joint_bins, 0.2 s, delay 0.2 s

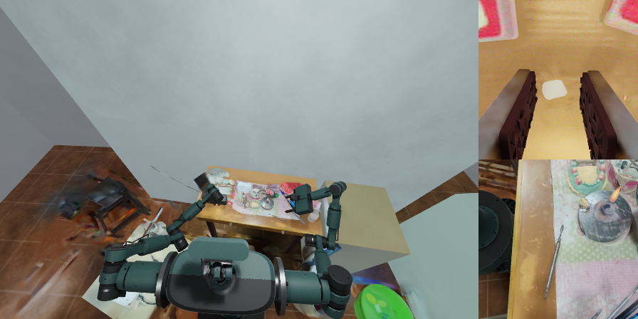R joints 145 -79 89 82 -121 122 -53, 411 -310 195, 6 64 -77, 99 -11 -1, 81. L joints -117 -111 136 -79 -1 106 -45, 475 122 13, 13 -1 -99, -8 -100 0, 20. Camera -73 -63 1177, 63 4 -78, 6 -100 0

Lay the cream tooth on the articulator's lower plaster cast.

128 128 128 128 128 128 128 234 127 127 128 129 128 128 128 0
